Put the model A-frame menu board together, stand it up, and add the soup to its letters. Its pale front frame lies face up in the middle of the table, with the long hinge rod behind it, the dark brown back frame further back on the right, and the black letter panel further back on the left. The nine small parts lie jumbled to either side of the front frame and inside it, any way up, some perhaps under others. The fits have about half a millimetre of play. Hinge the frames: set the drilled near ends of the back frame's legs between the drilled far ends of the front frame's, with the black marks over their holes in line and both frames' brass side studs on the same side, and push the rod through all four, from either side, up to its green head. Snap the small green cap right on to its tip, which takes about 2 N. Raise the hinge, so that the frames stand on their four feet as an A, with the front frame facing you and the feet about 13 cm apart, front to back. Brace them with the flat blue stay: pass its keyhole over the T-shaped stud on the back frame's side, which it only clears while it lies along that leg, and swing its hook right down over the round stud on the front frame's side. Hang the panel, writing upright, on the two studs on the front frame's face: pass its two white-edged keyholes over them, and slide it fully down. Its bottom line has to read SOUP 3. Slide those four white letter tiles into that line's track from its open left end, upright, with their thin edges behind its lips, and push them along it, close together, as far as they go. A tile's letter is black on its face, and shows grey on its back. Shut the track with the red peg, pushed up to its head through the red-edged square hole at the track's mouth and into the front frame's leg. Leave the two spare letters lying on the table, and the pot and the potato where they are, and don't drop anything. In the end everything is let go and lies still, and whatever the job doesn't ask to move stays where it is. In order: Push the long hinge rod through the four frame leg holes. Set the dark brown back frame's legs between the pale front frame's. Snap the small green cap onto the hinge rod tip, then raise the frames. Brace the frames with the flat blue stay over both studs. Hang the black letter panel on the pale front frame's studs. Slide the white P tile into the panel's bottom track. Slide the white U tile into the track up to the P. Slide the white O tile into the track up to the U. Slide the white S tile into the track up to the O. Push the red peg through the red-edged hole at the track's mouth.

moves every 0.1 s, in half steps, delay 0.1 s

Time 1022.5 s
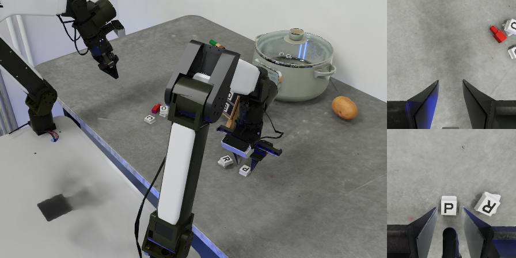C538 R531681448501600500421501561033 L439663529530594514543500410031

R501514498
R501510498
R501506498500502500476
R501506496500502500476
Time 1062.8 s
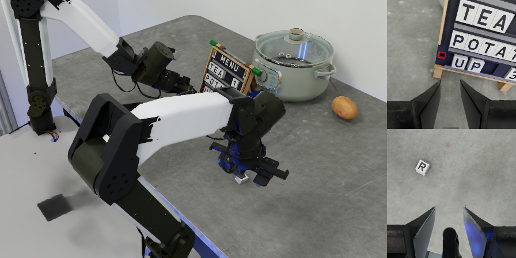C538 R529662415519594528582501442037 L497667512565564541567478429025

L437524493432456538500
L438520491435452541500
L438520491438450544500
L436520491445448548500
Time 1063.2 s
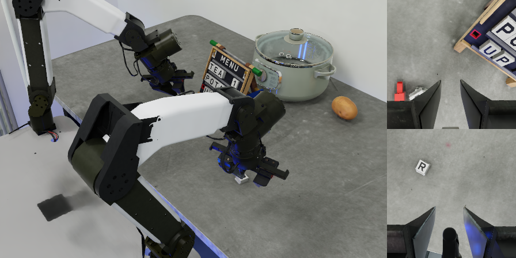C538 R529662415519594528582501442037 L487670512538589523588472462025

L436516491449446549500
L444512491462456543500
L456508493473466533500
L470504495485480522500
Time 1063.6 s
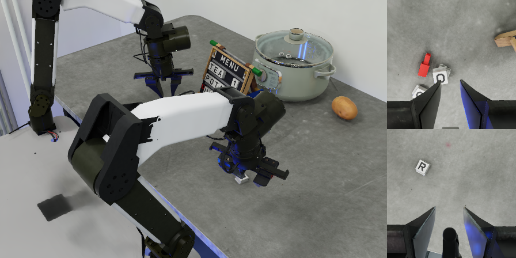C538 R529662415519594528582501442037 L479673511509600503599491496025

L480500498491488514500
L488498498496494507500
L492498500
L494500500
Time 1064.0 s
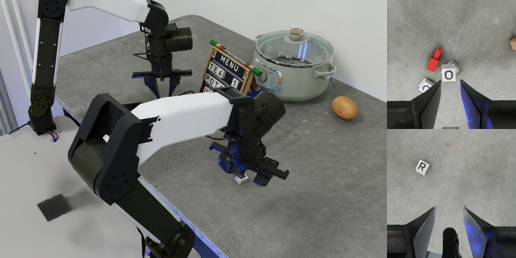C538 R529662415519594528582501442037 L476673510503600498600497503025

L494498500
L494498500
L496500501
hold
hold
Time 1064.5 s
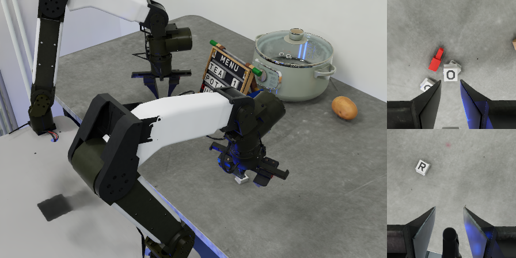C538 R529662415519594528582501442037 L476673510502600498600498504025

hold
L500508500500500500509
L501518498502500501509
L503520499502500501506
L501520498
L500512500
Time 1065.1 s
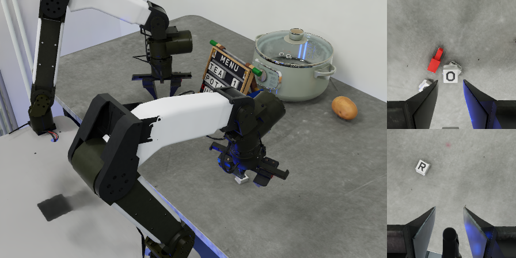C538 R529662415519594528582501442037 L476675510502600498600498504033

L499510502
L499506502
L499506502
L497512501
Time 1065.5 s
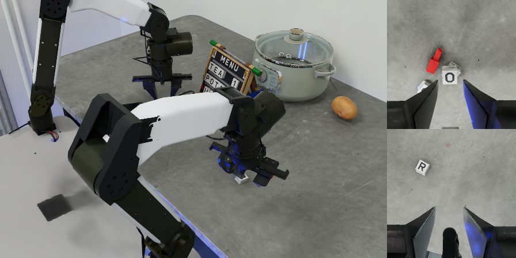C538 R529662415519594528582501442037 L476676510502600498600498504033

L497518501
L499520502
L501518503
L501516503
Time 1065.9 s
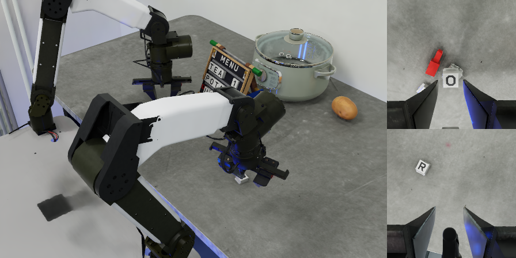C538 R529662415519594528582501442037 L476679510502600498600499504033

L499516502
L499512502
L499510502
L499506502500500500476
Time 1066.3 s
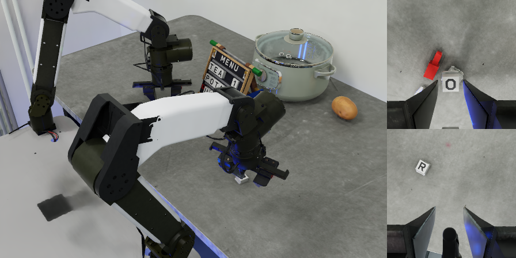C538 R529662415519594528582501442037 L476681510502600498600498504033

L499504502500500500476
L499502502500500500485
L499502502502500501489
L499502502502500501489
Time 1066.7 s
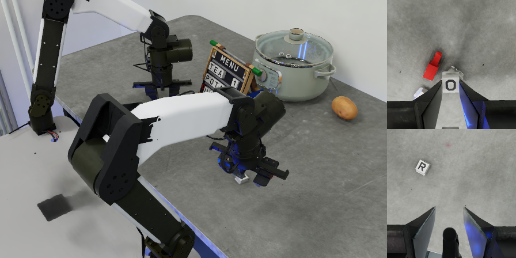C538 R529662415519594528582501442037 L476681510502600498600498504021

L499502502502500501489
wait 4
L497480501
L497460501
L505452504504508493490
L511454504509518484490
L525464508522538471490
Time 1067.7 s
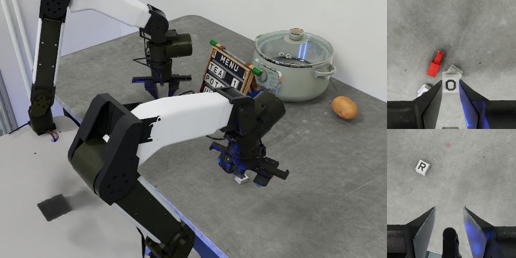C538 R529662415519594528582501442037 L476676511503600501600497502021

L536470513533552460490
L547474519546560453490
L552474522552562453490
L554474521560562456490
